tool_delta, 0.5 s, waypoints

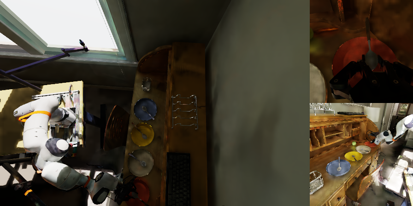R -156 1216 -374, 63 61 -48, -57 -5 -82, 34. Camera 1270, 0 96 28, 100 0 0

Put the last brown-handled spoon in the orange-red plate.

R479489512504500504467
